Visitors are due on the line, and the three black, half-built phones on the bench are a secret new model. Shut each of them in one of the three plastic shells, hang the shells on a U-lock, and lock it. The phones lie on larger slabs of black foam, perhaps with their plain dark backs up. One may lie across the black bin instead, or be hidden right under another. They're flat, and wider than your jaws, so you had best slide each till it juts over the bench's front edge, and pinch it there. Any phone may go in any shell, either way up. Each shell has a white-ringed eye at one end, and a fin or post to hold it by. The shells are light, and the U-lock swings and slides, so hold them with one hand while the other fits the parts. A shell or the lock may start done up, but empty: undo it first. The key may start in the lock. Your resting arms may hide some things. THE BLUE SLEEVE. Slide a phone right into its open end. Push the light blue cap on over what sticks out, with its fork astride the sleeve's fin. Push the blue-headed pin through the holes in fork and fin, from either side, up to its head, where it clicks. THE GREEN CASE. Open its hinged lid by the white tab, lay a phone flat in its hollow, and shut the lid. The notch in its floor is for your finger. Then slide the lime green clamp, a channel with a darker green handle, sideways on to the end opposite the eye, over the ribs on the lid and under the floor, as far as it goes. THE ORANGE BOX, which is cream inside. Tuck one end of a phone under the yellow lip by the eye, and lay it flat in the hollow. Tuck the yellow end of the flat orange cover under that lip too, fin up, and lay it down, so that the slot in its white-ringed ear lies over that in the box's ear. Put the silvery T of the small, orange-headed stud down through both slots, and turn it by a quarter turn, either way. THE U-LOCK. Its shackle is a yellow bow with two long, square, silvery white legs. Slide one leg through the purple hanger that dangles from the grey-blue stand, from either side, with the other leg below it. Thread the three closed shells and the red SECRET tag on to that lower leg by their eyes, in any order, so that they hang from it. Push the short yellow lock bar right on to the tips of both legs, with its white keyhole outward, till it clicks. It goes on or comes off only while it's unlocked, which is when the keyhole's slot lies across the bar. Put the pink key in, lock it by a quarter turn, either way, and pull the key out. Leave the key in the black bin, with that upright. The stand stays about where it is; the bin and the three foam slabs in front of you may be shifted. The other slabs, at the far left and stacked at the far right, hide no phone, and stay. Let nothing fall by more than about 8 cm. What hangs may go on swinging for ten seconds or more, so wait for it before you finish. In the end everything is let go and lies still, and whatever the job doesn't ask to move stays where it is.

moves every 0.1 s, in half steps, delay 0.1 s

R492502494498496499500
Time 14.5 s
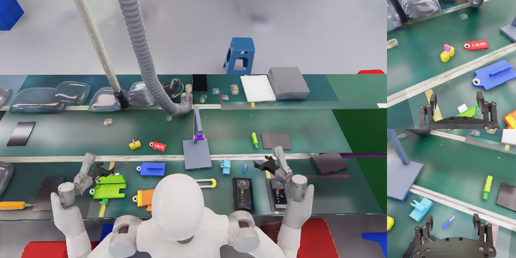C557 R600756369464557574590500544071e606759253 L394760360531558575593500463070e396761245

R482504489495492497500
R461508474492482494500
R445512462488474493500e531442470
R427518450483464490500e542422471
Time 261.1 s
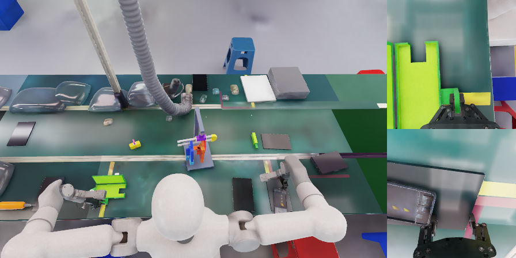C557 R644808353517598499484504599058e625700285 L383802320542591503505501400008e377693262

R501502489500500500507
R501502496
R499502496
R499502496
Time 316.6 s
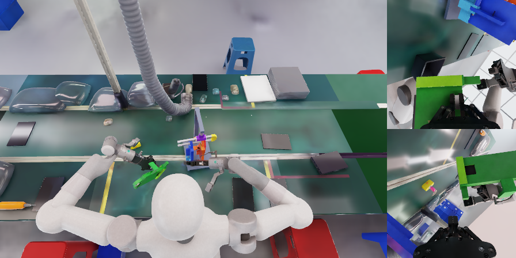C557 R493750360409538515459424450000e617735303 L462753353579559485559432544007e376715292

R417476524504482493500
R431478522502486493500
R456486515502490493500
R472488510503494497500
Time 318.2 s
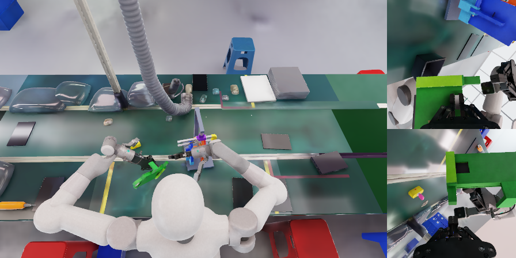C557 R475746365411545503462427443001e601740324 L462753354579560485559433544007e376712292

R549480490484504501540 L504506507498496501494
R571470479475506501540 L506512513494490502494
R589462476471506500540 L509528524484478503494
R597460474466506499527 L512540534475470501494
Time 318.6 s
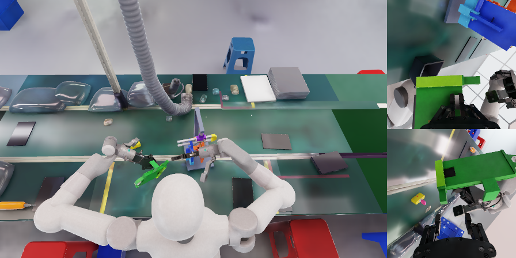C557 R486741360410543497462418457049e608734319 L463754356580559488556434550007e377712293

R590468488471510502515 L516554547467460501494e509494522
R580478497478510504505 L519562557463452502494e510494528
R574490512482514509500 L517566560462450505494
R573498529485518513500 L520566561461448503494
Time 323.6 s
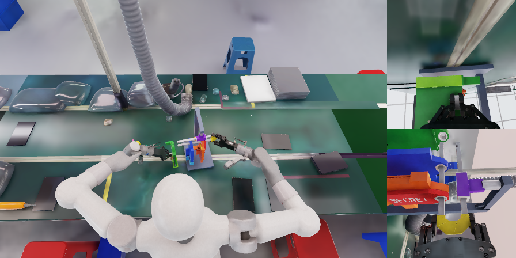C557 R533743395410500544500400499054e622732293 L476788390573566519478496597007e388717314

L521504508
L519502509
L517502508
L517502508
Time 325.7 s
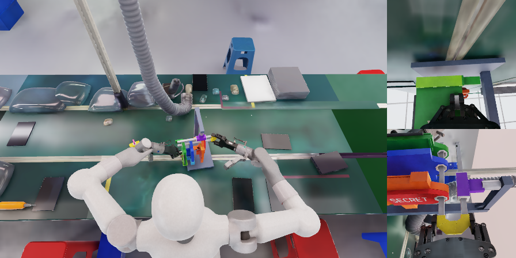C557 R533743395410500544500400499054e622732293 L490788393574566517479498598007e396719323

hold
hold
hold
L500500500500500500520
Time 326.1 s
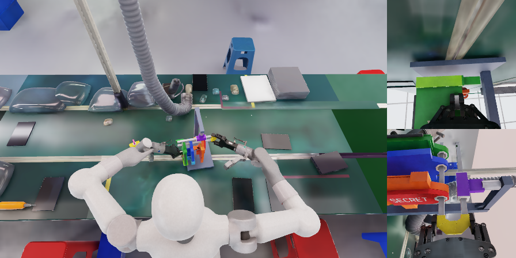C557 R533743395410500544500400499054e622732293 L491788393573566517479498598007e397719324

L500500500500500500520
L499502498500500500515
L498504499
L498504499
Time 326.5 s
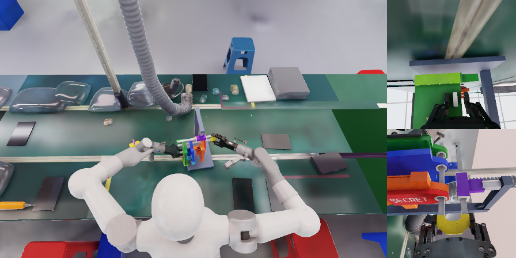C557 R533743395410500544500400499054e622732293 L491788394574565517479498598025e397719324

L499504498
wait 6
L487500498
L474500495
L450500492
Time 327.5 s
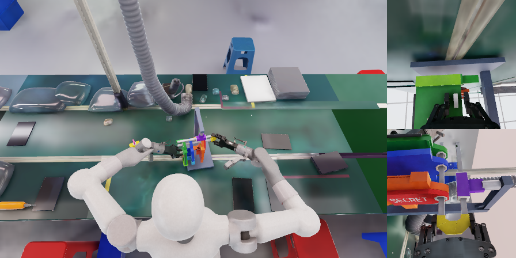C557 R533743395410500544500400499054e622732293 L490788393574565517479498598025e395719322

L436498489
L418494499500492506500
L410492505501488510500
L389488511502484514513
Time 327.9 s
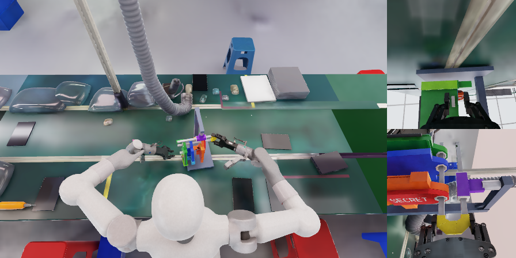C557 R533743395410500544500400499054e622732293 L475789392571567519476498597025e389717316

L371490515501480516513
L364488519501478518518
L364488519501478518511
L364486519501478518509e476498453
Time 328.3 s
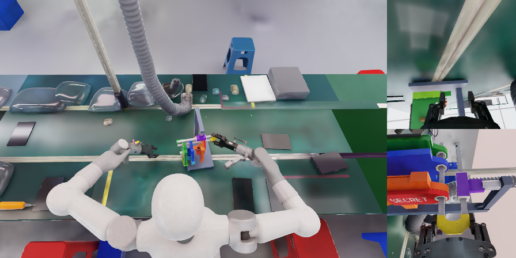C557 R533743395410500544500400499054e622732293 L449788394559576528463494593043e383713306

L361486517501478518500e479500458
L380488516502480514500
L392490515501482512500
L416498518500488513500
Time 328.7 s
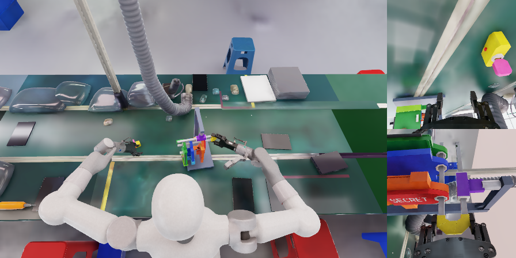C557 R533743395410500544500400499054e622732293 L423786398544582536452488587049e379712299

L429504523498492513500
L449516533495502512500
L458524543494506514500
L470534548490510515500
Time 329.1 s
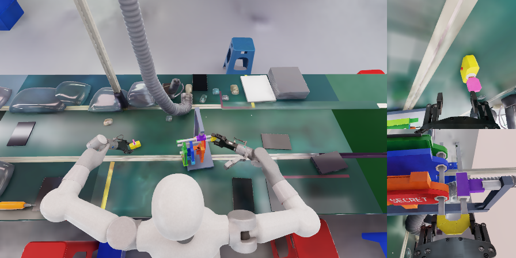C557 R533743395410500544500400499054e622732293 L409788403535587535451485586049e381712304

L478536546489512514500e558492585
L487528535492508509500e548488565
L486514523494504508500
L493504512
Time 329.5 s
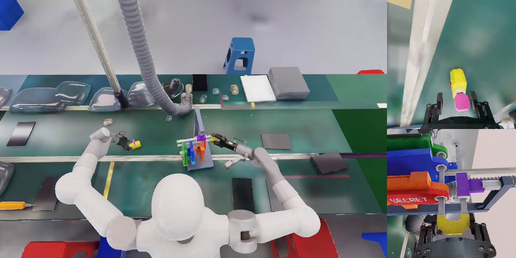C557 R533743395410500544500400499054e622732293 L405795411531591527458487590049e390711317

L499500504
hold
hold
hold
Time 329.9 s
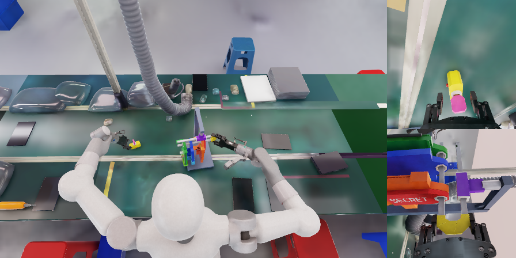C557 R533743395410500544500400499054e622732293 L404795412530592526458488590049e392711319

hold
L504510501
L507518504
L510528507
L511534509502498499500
L513532509
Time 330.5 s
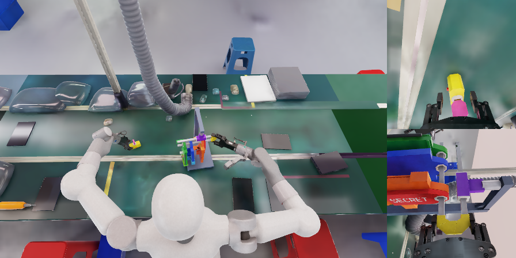C557 R533743395410500544500400499054e622732293 L405799413529592527458487590049e393713321

L510528507e515504516
L509520508e517500516
L502516506
L502506506501500502460
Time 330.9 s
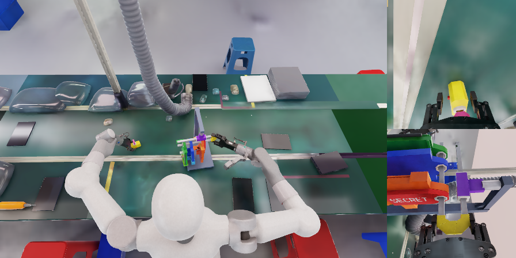C557 R533743395410500544500400499054e622732293 L408805414530592527458487590049e396714323

L502504501500500500460
L498502501500500500463
L498502499500500500473
L499502498500500500473
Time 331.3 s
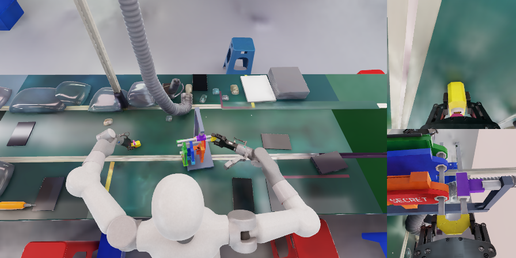C557 R533743395410500544500400499054e622732293 L408805415530592527458487590028e396715324

L499502498500500500473
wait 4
L499488498
L499476498
L504454501501500498490
L507440502503500495490
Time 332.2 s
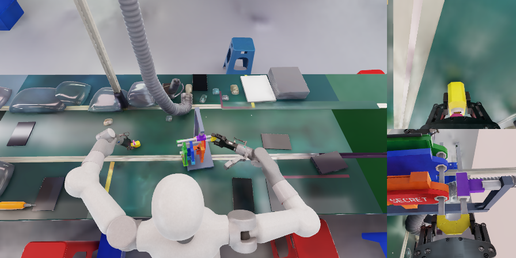C557 R533743395410500544500400499054e622732293 L408804414530592527458487590028e396714323

L522442496504502486490
L536446489508504479490
L558444479511506466490
L575438472514508454490
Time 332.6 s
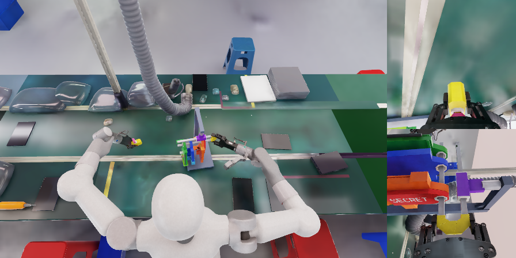C557 R533743395410500544500400499054e622732293 L414792411541586529459490591028e391710317

L591430463517512443490
L602426456517512437490
L604426451517512437490
L606426450517512437490
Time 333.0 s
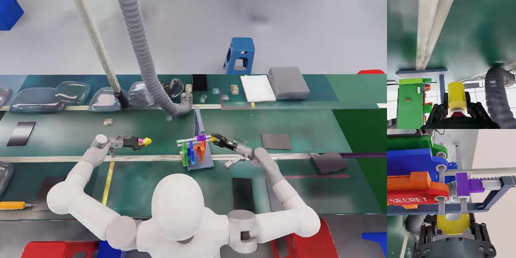C557 R533743395410500544500400499054e622732293 L434778403575557533463495593028e383713308

L604426451516514435490
L604428451516514435490
L601434452516512439490
L598436451516512441490
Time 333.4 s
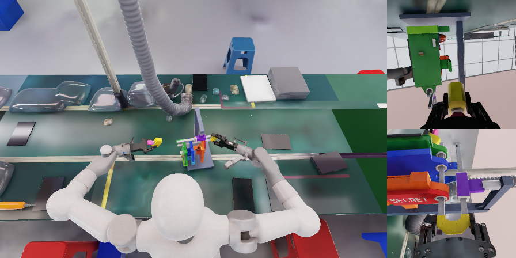C557 R533743395410500544500400499054e622732293 L456761394595512529470499596028e382721304

L587442456514512448490
L579450463512512455490e519554515
L561460472508508464490e518548513
L546466478506506471490
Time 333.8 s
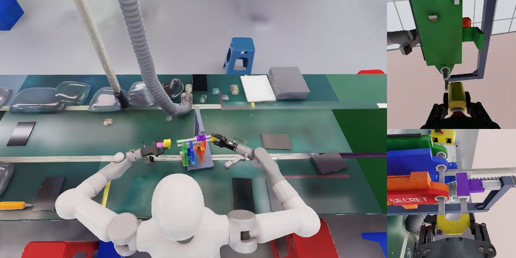C557 R533743395410500544500400499054e622732293 L473750385594475521478498597028e384729306

L529476485505504480490
L522482491504502486490
L512490497502500493490
L504494499
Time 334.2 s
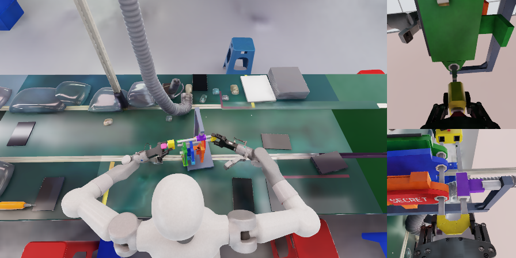C557 R533743395410500544500400499054e622732293 L479746382591462518480498598028e387734308

L499494502
L499494502
L499494502
L499494502
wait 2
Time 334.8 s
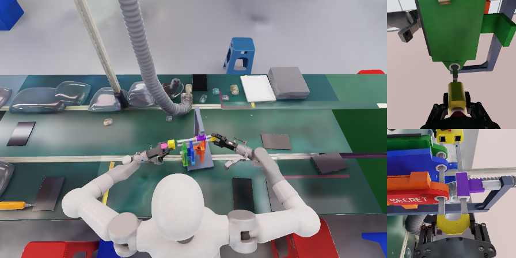C557 R533743395410500544500400499054e622732293 L479746382590461518480499598028e387734308

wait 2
L507500502
L513502502502498499490
L520504503
L521506500
L519504501
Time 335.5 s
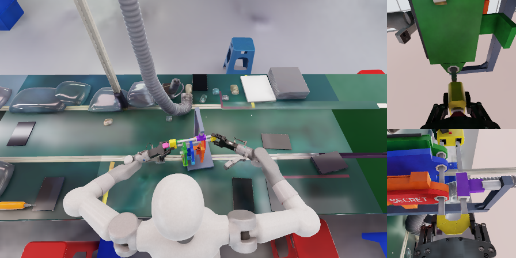C557 R533743395410500544500400499054e622732293 L481745383590461519478497598028e388735309

L517504501
L517502501
L515500502
L508500500
